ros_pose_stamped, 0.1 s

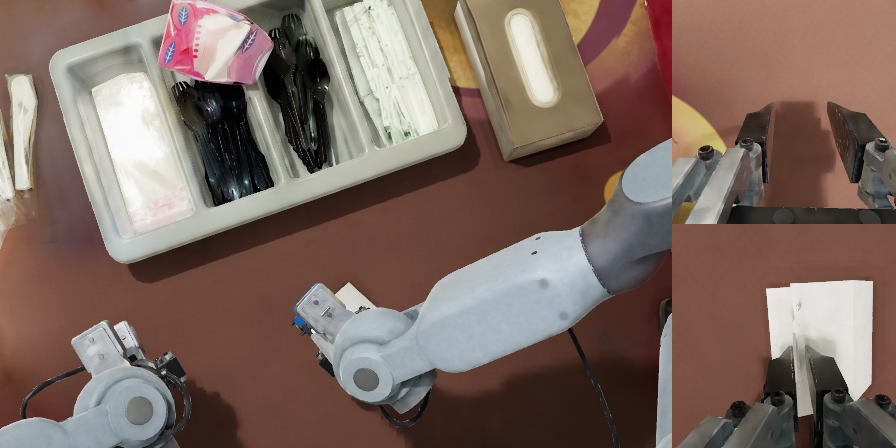R 238 -18 59, 14 10 -99, 58 -81 0, 8. L 235 221 113, 16 6 -99, 35 -94 0, 35. Camera 168 2 1349, 17 -3 -99, -20 -98 0
right_pose: {position: {x: 0.2378, y: -0.0176, z: 0.0591}, orientation: {x: -0.948, y: -0.305, z: -0.082, w: 0.026}}
right_gripper: {position: 0.0084}
left_pose: {position: {x: 0.2354, y: 0.2214, z: 0.1133}, orientation: {x: -0.980, y: -0.177, z: -0.085, w: 0.014}}
left_gripper: {position: 0.0347}

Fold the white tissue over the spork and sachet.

right_pose: {position: {x: 0.2339, y: -0.0110, z: 0.0498}, orientation: {x: -0.949, y: -0.303, z: -0.084, w: 0.026}}
right_gripper: {position: 0.0000}
left_pose: {position: {x: 0.2353, y: 0.2213, z: 0.1133}, orientation: {x: -0.980, y: -0.178, z: -0.085, w: 0.014}}
left_gripper: {position: 0.0357}
